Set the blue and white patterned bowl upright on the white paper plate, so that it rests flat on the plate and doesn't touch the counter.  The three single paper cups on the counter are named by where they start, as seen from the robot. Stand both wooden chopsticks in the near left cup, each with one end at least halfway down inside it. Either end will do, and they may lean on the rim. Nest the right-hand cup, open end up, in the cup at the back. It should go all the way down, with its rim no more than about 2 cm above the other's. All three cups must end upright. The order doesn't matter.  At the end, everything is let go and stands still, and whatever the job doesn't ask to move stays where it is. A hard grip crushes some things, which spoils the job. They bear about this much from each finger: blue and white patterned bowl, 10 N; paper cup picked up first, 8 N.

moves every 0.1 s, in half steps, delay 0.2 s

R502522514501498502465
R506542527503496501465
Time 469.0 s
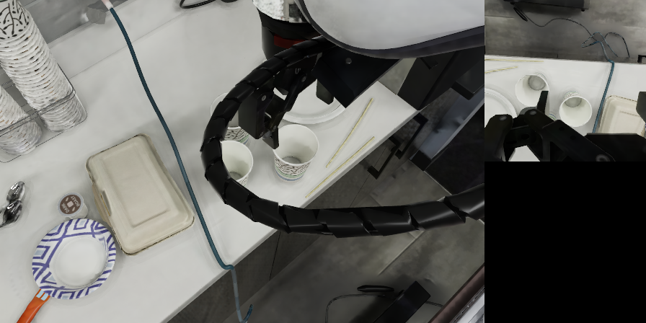C563 R516604315509599489427499432088e613520262

R509566543503496503467
R515584556505494503477
R519590561506492505486
R522590562508492504495
R521588561508490504500
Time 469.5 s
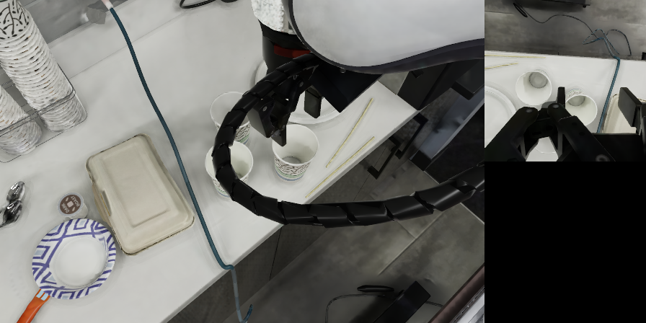C563 R516612319508599490427499431055e612520264

R521586561508490504500
R520584559508490504500
R518586559508490504500
R518586559508492504500
R518588557508492504500
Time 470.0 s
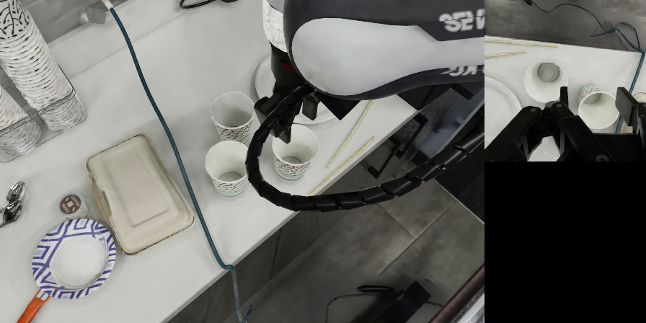C563 R519628329506600493430499429053e608520269

R519590555508490504500
R519588553508490504500
R516586545506490505500
R514578538506492505500
R512568532506492505500
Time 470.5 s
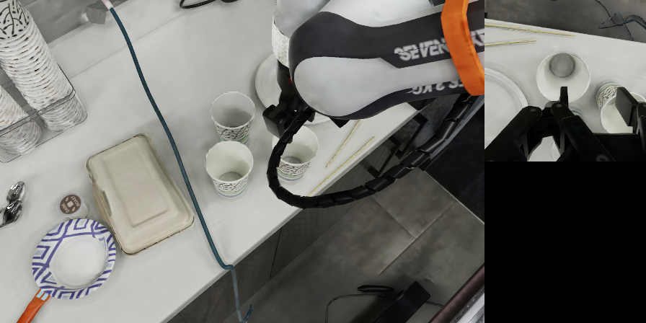C563 R521644338503600496433500426053e603521276

R510556526505492503500
R509544522505492503500
R509530516505494503500
R509524514505494503500
R509520510504496501500
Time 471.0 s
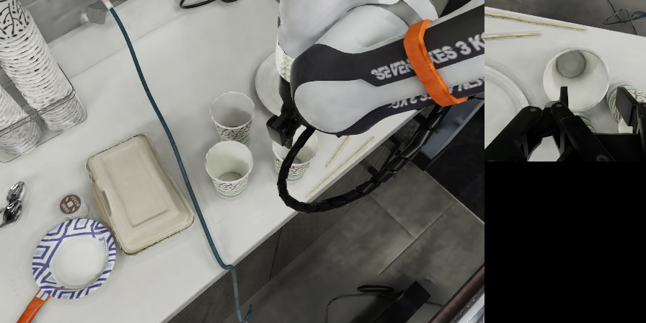C563 R522656343502600497435499424053e598523282

R509520510504496501500
R509522510504496501500
R509522510505496503500
R509524510505496503500
R511518509504496501500
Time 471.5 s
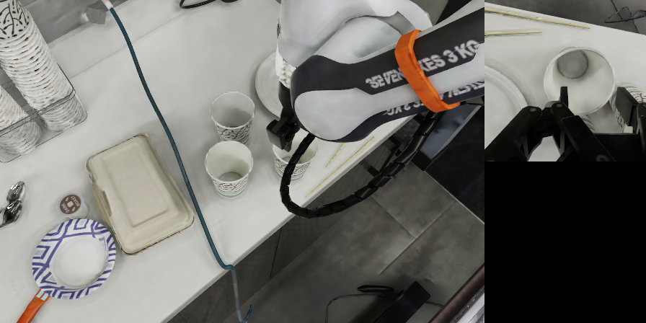C563 R522659343501600498435499424053e596524284

R511512509
R511506507
R509502508
R509500508
R509500508
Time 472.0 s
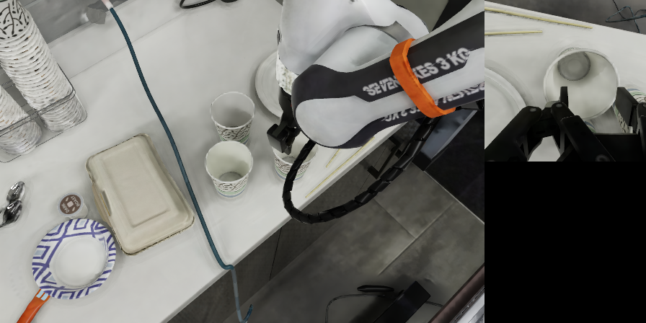C563 R522662343501600499436499423053e595525285

R508500506
R508500504
R504498501
hold
R502496499
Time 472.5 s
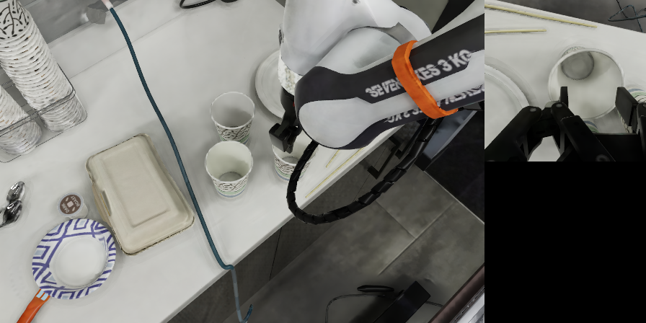C563 R523662344501600500437500423053e595525286

R502496499
R502496499
R502496499
R502496499
R501496497
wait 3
R501518502
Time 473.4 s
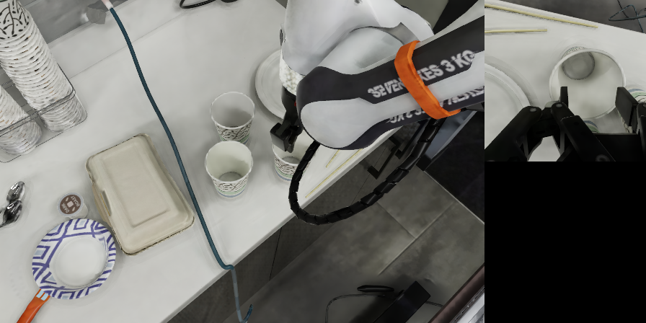C563 R523662344500600500437501422053e596525285

R499536504
R497536505
R495546506
R494548506
R492546507
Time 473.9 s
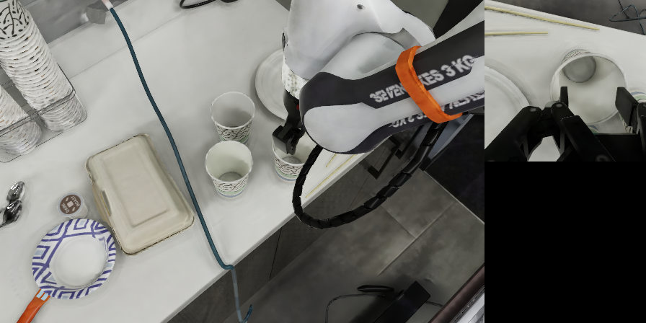C563 R524664344500600501437501422053e595525286

R492542507
R492536507
R492532507
R492530507
R491530505
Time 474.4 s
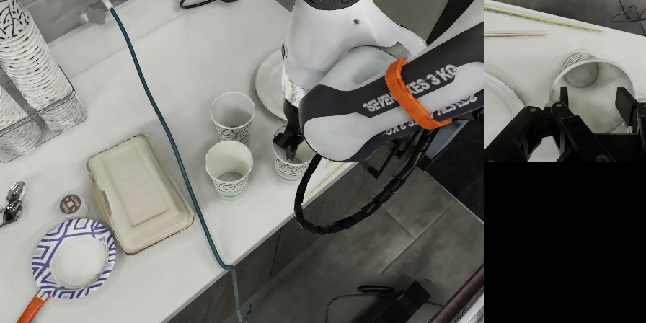C563 R524669344500600501438501422053e593526289

R491530505
R491532505
R491532505
R491528505
R491522505
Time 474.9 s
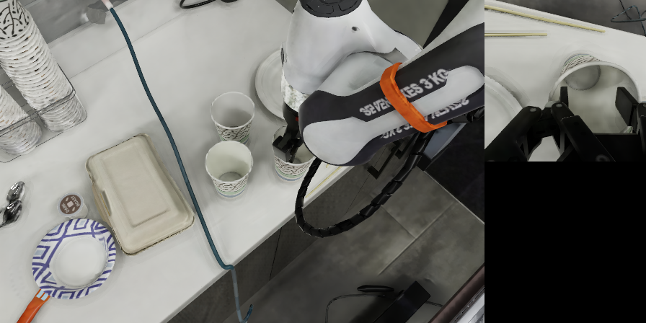C563 R524671344500600501438501422053e592527290

R491520505
R491520505
R491518505
R493516504
R495512504
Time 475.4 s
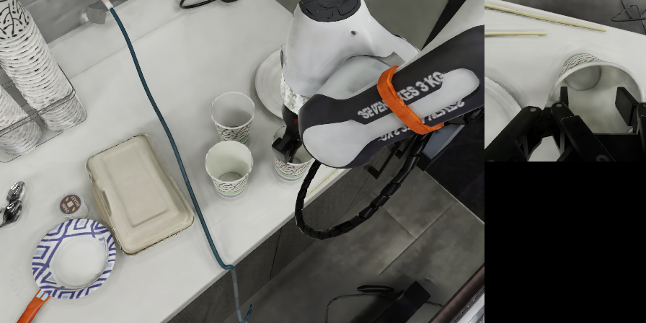C563 R524673345500600501438501422053e591528291

R496508501
R496506501
hold
hold
hold
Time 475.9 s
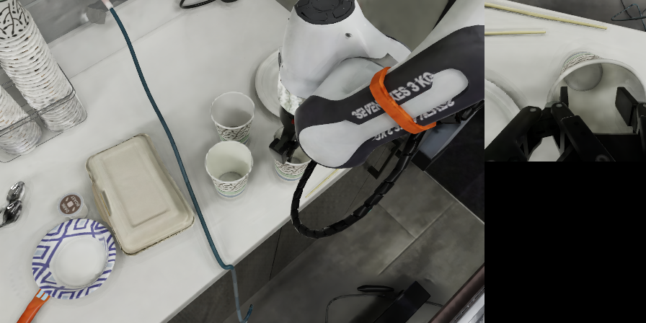C563 R523675345500600500437500422053e590529293

hold
R500474500
R498450501500496500500
R489410505500488500500
R483374507500478500500
R476344510500466500500
R471330507498458501500
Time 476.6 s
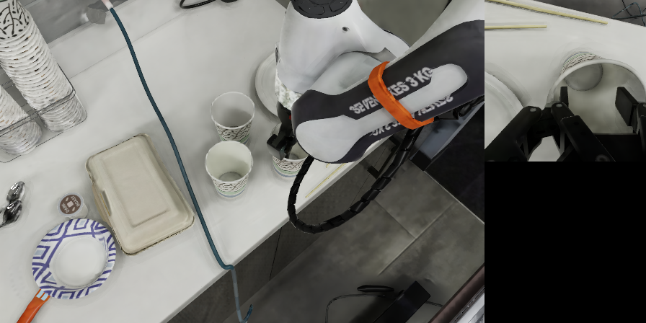C563 R522672347500600501438501421053e590528292

R464336507496452501500
R457348509496450501500
R445388517494450500500
R432426523494452500500
R435456520494460500500
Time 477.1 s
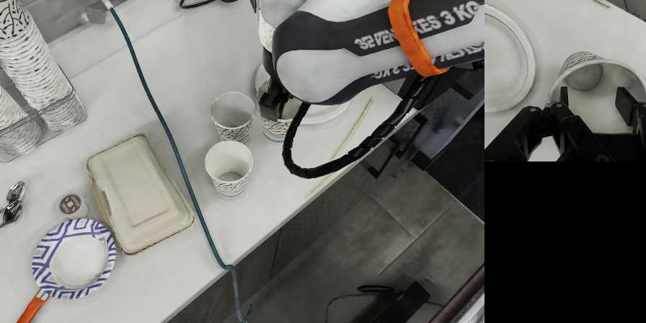C563 R515646353500600503459503409053e596525285

R432486523494466500500
R436500522493470498500
R442504522493472498500
R448502520493476498500
R457496516495478497500
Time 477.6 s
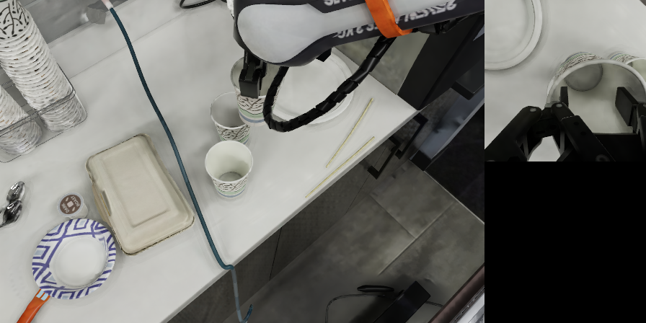C563 R504641358499600503478503402053e592527289

R469490510496482499500
R474486504496484499500
R479484500496486499500
R481482500497486499500
R481484500497486499500
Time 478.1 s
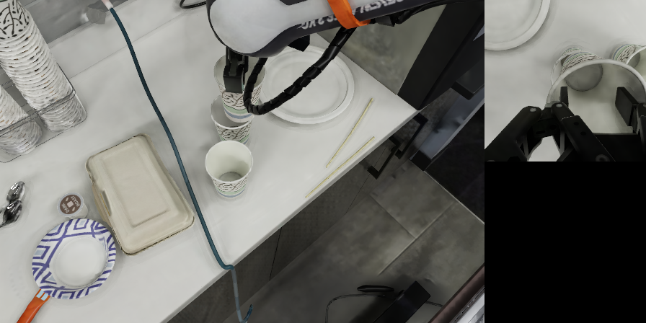C563 R497644363499600502486502401053e586531295

R481484500497486499500
R483484499496488499500
R488484495496490499500
R492482494496492499500
R495482491496492499500
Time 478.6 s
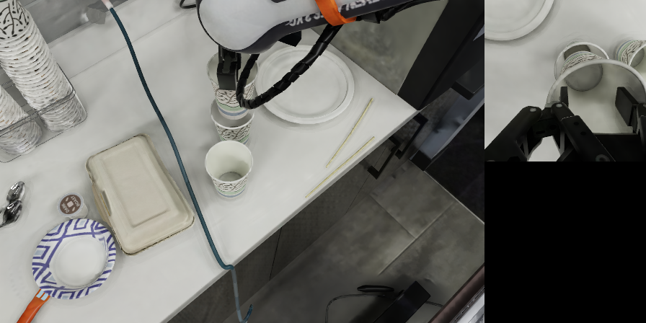C563 R494644364499600502490502401053e584533297

R498480488497492499500
R498480488497492499500
R500480487497492499500
R501480489497494499500
R502484493
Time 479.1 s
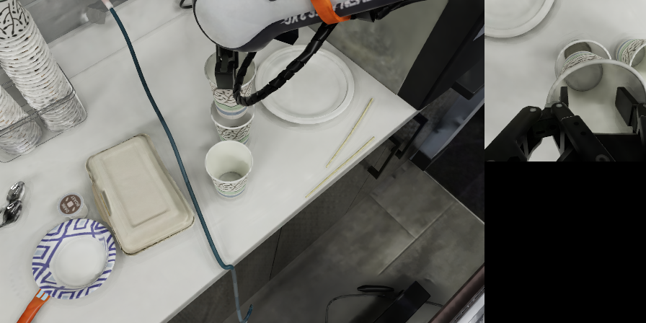C563 R494644364500600502492502400053e583534298

R505488496
R508492498
R508496498
R506498498
R505500496
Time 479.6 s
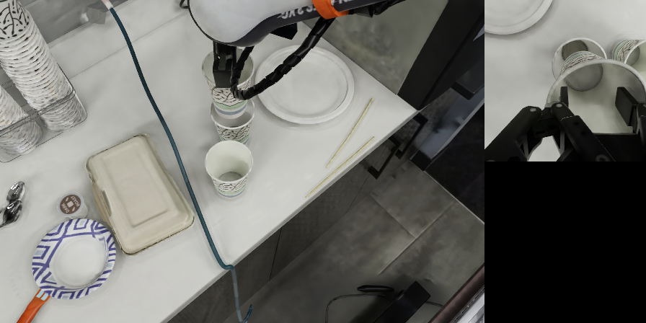C563 R493642364500600501494501400053e584533297

R505502494
R503502495
R503502495
hold
hold
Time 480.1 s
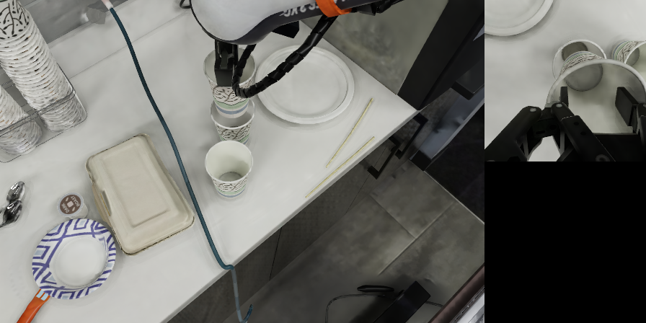C563 R494642364501600501494501400053e584533297

hold
hold
hold
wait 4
R493528511
R487556519
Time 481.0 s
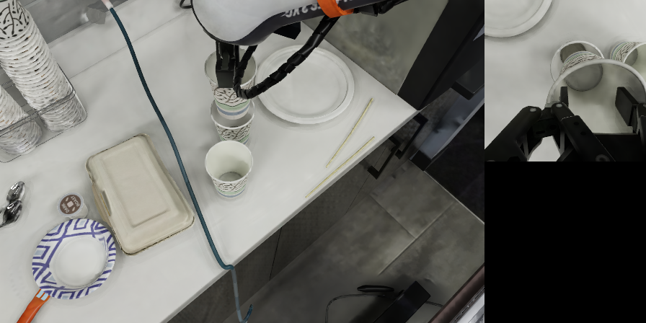C563 R494642363501600500494500400053e584533297

R487586519
R487608519
R489612518
R491590518
R491576519
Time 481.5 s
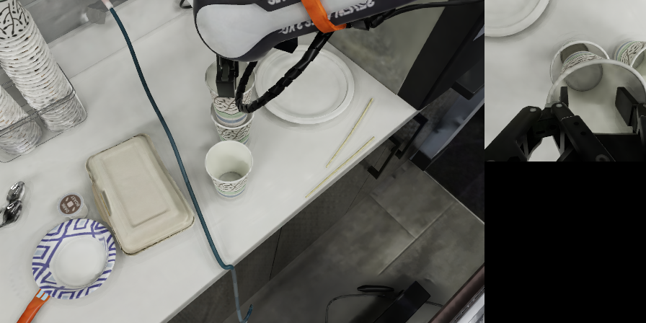C563 R493651364499600500493500400053e582535300

R493560519
R493554517
R495548516
R496538514
R496536514
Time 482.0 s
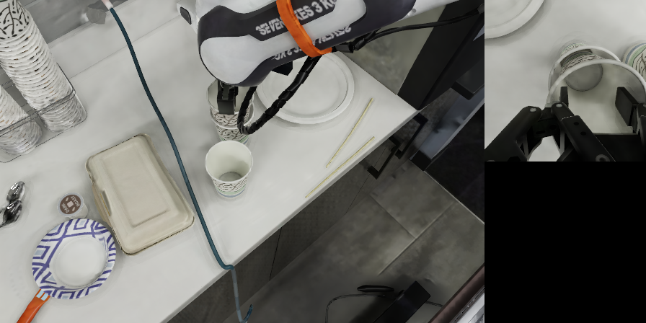C563 R493663364499600498493498400053e579540304

R496532514
R496534514
R496532514
R498532513
R498532513
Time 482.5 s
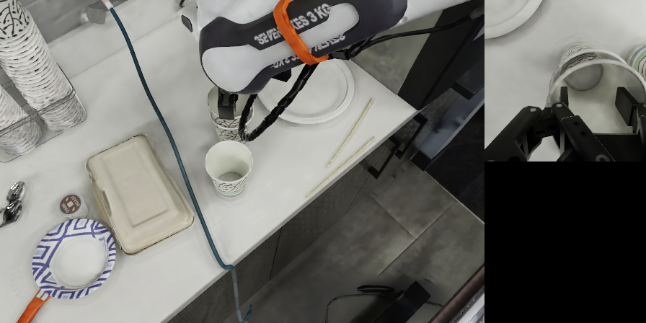C563 R493666364499600498494498400053e577541305

R498528513
R496526514
R496522514505500496483
R495518512505500496483
R495516512505500496485
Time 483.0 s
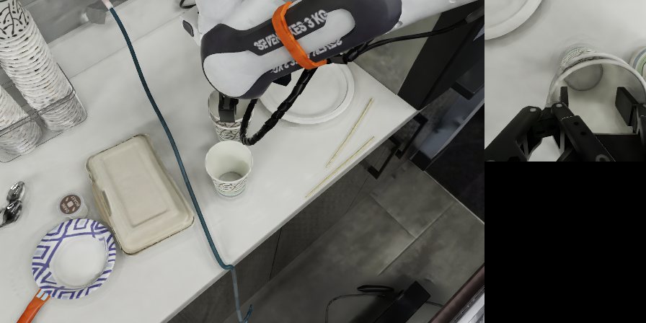C563 R493669364499600498494498400052e577542306

R496516514505500496494
R496516514
R500500500500500500500
R500500500
R499496498
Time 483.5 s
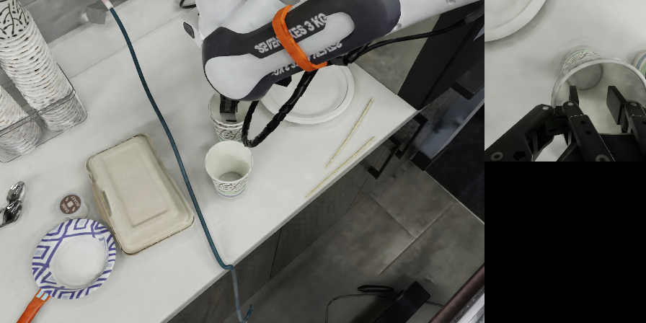C563 R493670365500600499494499400036e577542306

R500494500
R499466498
R501436496
R493398477505496503492
R487370452508492504492
R476388424512486505494
R474418401516482503500
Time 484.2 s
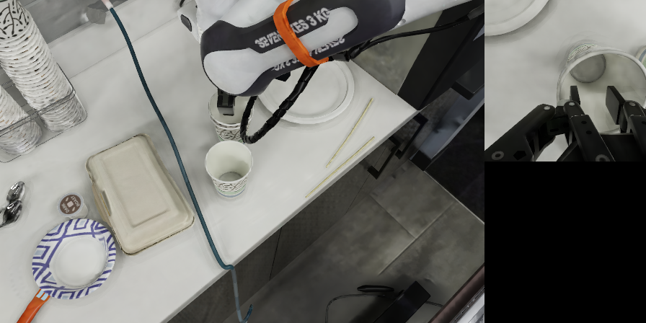C563 R491665366497600502495502400030e577541305

R473454393518480503500
R482478416516486503500
R480488422516486505500
R477486427519486507500
R469482422521482508500
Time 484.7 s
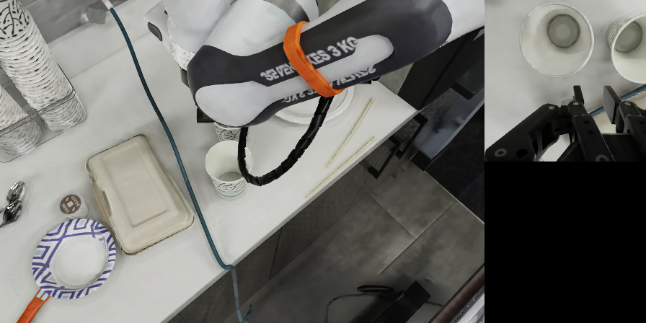C563 R482653352493599511505511401027e580534295

R477480432517486507500
R475478426517486507500
R473476427519486509500
R467476422522484510500
R477480434517486507500
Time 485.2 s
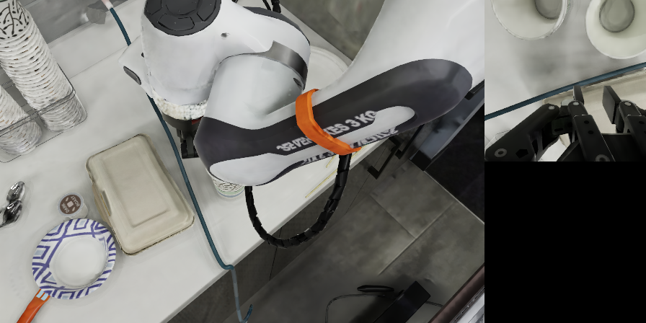C563 R474652339486597521515523404027e580532289

R477480434517486507500
R474478437519486509500
R468476432524484509500
R476478444519488507500
R475482439519486507500
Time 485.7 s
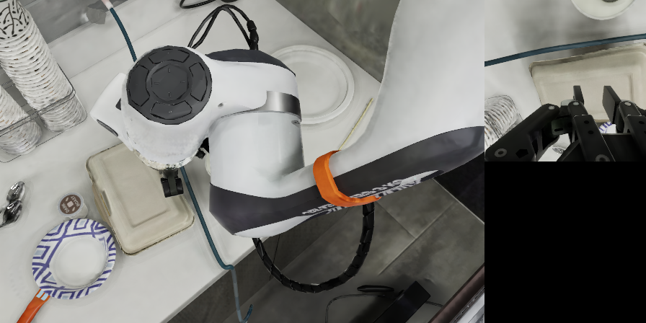C563 R466650326478593531523536409027e578531285

R471484440521486508500
R463486436524484511500
R471490448518488509500
R466500446519486509500
R462510445522484510500
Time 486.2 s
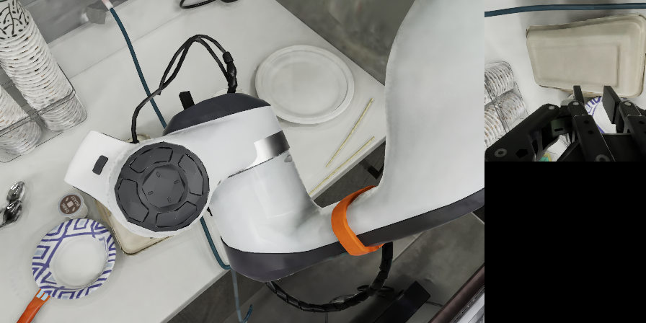C563 R458649313469586540531549418027e576532280

R455518443524482511500
R447530439524480511500
R442538441527478513500
R443540451527480513500
R443550459529480512500
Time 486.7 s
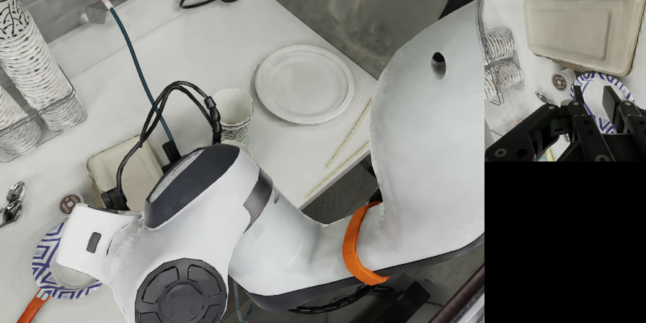C563 R452651300458578546537561430027e572533276

R445556465529482514500
R446556469529484514500
R450562474529484514500
R454560481528486514500
R458554488525488513500
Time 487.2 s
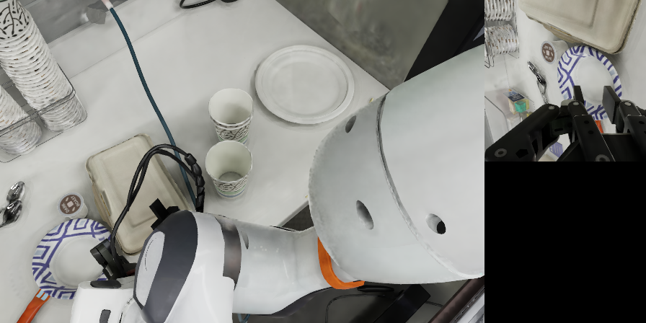C563 R446663289445568549543573447027e563540271

R463546495521492512500
R464532499518494511500
R467522502516496512500
R472514504514496510500
R476508505512498511500
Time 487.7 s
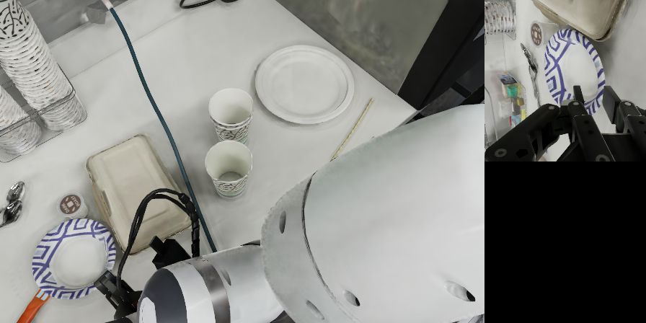C563 R442675284438559551544580460027e555548268

R479506507511498509500
R480504508511500509500
R479504507511500509500
R479504507511500509500
R481500506509500508500
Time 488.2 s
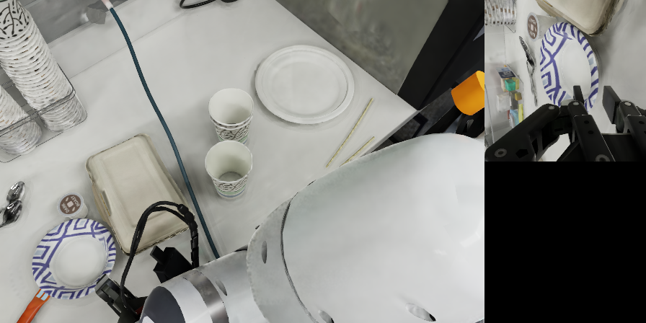C563 R441679283435556551544583465027e552551267

R481494508507502508500
R482488510506502506500
R483486512506504506500
R485484511506504506500
R487486510506504506500
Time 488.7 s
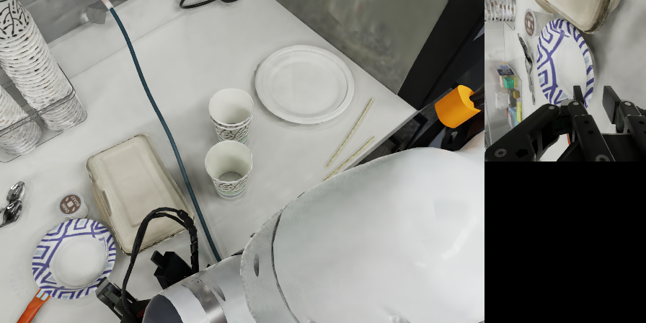C563 R440681283434555551543584467027e551553267

R490490507504502505500
R493494504
R496498501
hold
hold
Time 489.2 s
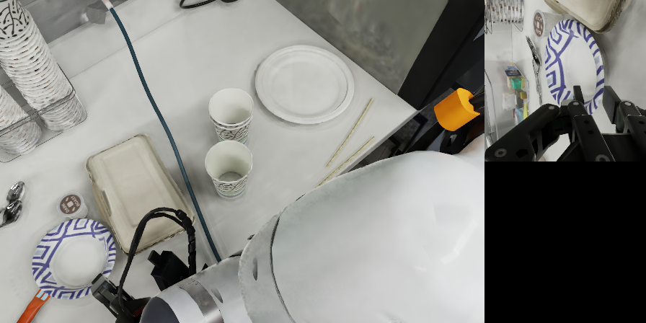C563 R439679284433552553541586468027e550553266

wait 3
R498504501
R495510504
R493516504
R491518505
R489520505
R487520506
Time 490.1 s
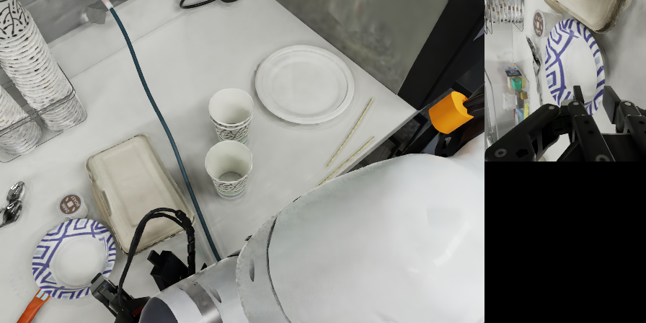C563 R438680284433551553540586468027e550554266

R489516505
R489516505500500500495
R490516507500500500495
R490516507500502500495
R488518508
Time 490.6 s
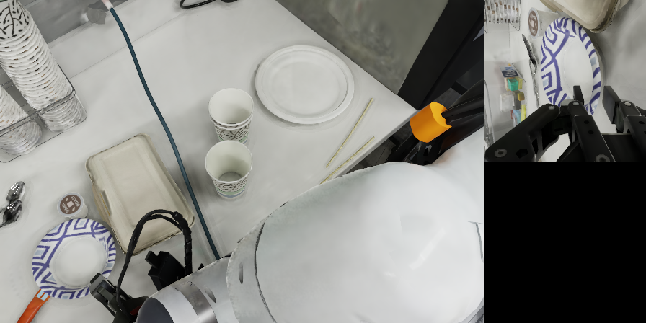C563 R436683285433551553541586469025e548557266

R488520508
R488520510
R489520512
R489516512
R489514512
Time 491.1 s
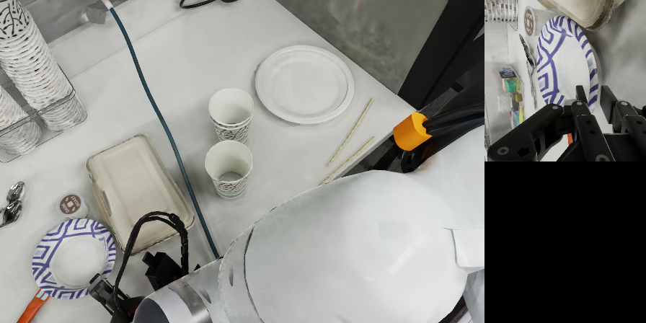C563 R435686286433551554540586469022e546560267

R487514512
R489512512
R489514512
R489516512
R491514511
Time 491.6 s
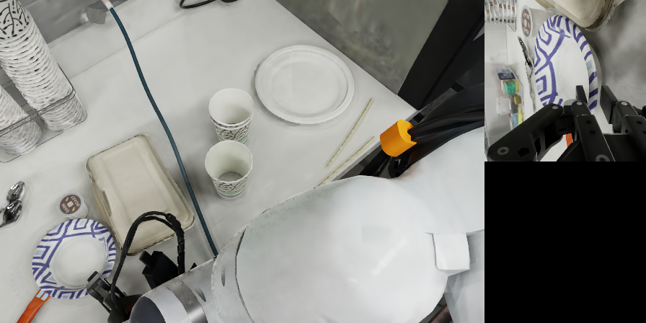C563 R433688287433550554540586469022e545562267

R491514511
R493514511
R493514511
R491516511
R495514510
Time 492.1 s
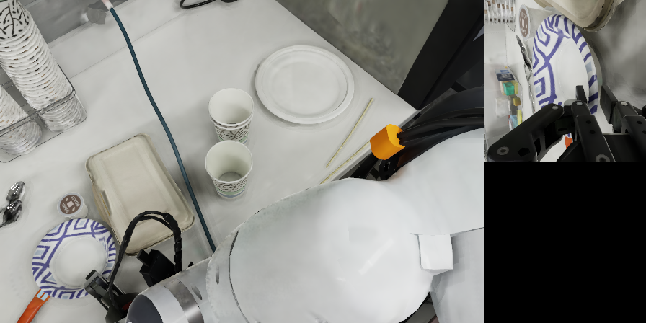C563 R431690288433550554539587469022e543565267

R496510508
R497508505
R499506504
R501506504
R501506504
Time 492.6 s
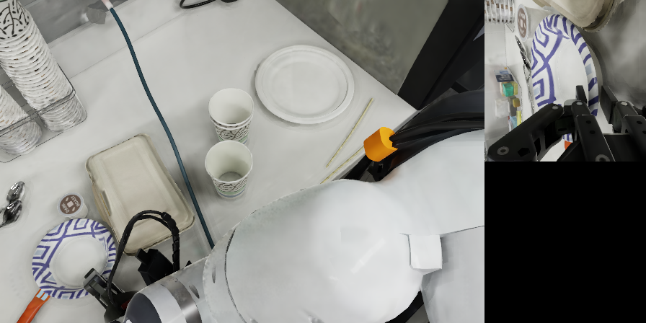C563 R430691289433550555539587469022e543566268

R501506504
R503506501
R501506497
R503506497
R503506495
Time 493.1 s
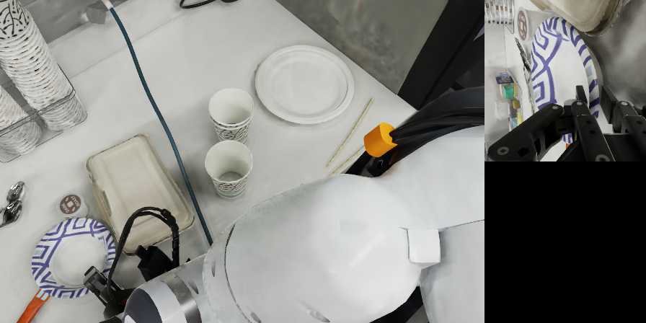C563 R430691290433550554539587468022e543566268

R505506494499498498490
R505506494499498498490
R503504497499498498492
hold
hold
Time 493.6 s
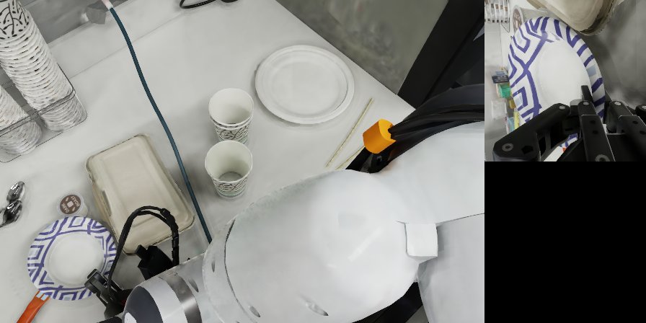C563 R430692290433552553540586468012e543566269

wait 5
R492482496
R487466492
R482444489497500499500
R482428489496502495500
R489402493490502488500
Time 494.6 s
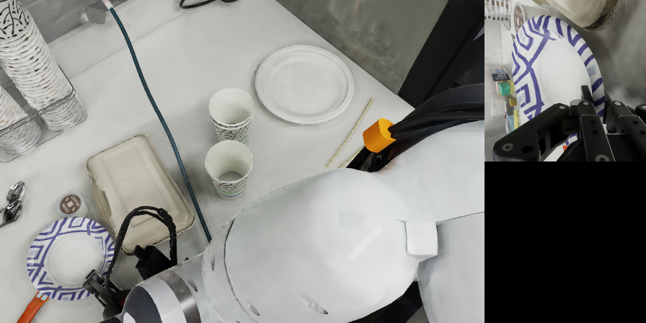C563 R429691289432552553541586468012e543566269

R497382497486504483500
R504388499486502483500
R509400501490502487500
R517438501493502490500
R525472499496504493500
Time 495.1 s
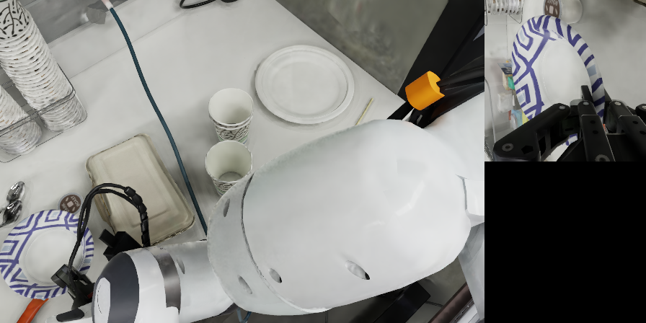C563 R425675288436559549547581464012e547558272

R524494497498504494500
R522502495499504496500
R520500496
R516498499
R513494500
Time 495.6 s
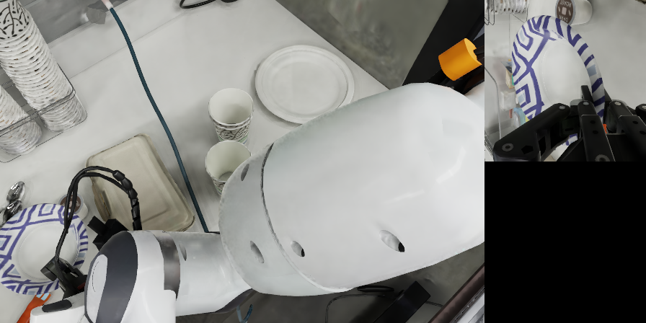C563 R426670288438562548549578462012e550554273

R508492500
R504490501
R503494501
hold
hold
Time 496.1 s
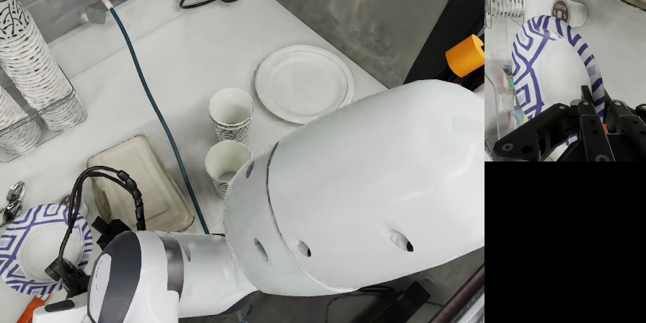C563 R427670288439563548549577461012e551553273

hold
hold
hold
hold
hold
